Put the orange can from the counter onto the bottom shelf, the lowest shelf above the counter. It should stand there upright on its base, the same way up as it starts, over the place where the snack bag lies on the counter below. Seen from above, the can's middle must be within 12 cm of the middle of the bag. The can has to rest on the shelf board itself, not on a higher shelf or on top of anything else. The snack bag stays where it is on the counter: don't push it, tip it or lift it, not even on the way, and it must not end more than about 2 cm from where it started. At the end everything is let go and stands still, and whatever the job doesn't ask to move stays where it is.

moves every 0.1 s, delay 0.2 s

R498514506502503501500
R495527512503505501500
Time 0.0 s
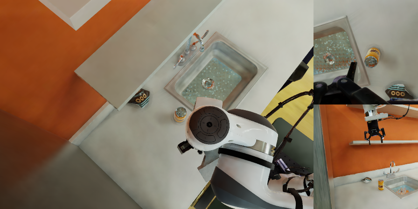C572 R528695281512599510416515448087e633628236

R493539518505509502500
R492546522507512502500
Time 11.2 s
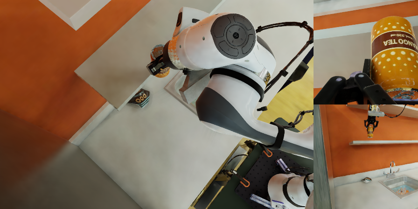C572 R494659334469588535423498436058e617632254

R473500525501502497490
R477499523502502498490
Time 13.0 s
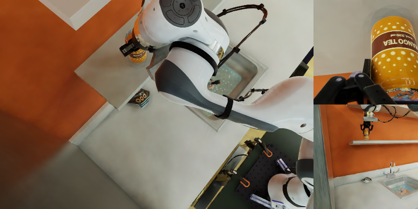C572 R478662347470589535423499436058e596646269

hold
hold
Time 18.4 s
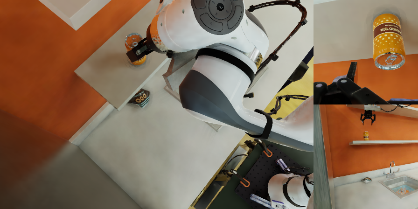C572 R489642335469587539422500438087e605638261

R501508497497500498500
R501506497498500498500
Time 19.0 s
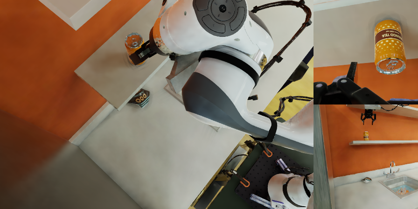C572 R490644334472588538422502438087e605637260

R498498500
R498498500
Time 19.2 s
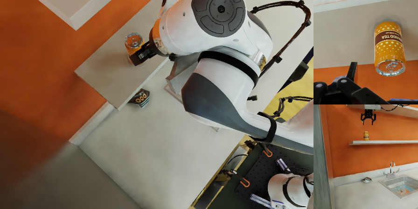C572 R490644333472589537422502438087e605637260

R499498500
hold
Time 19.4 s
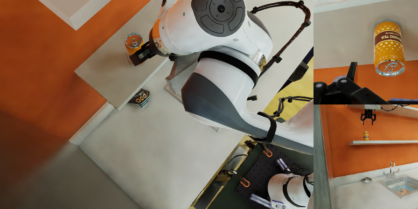C572 R490644333472589537422501438087e605638260

hold
hold
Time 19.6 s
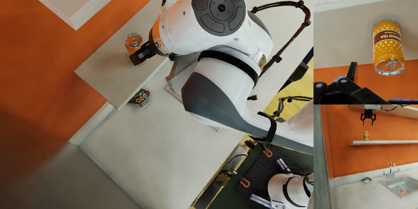C572 R489644333472588537422501438087e605638260

hold
hold
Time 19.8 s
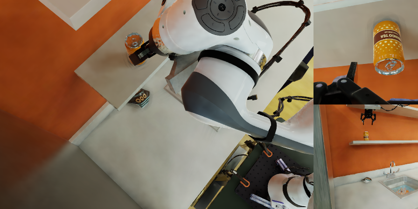C572 R489644333472588537422501438087e605638260

hold
hold
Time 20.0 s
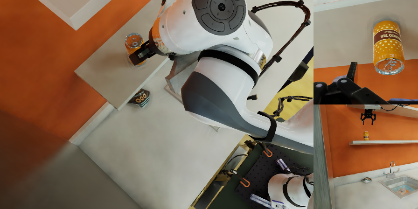C572 R489644334472588537422501438087e605638260

hold
hold
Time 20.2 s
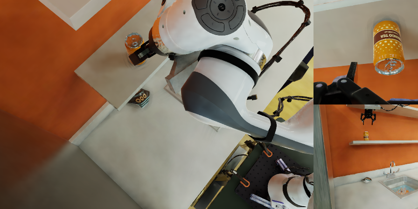C572 R489644334472588537422501438087e605638260

hold
hold
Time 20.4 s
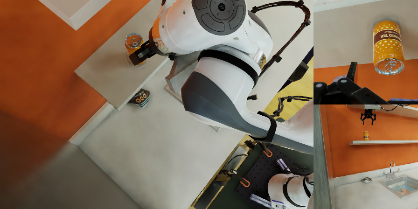C572 R489644334472588537422501438087e605638260

hold
hold
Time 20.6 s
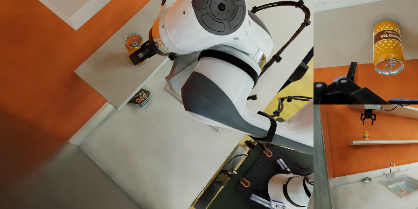C572 R489644334472588537422501438087e605638260

hold
hold
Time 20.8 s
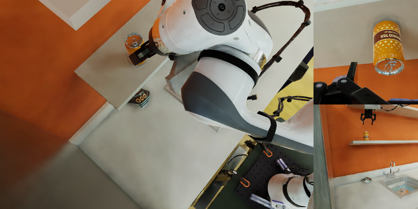C572 R489644334472588537422501438087e605638260

done
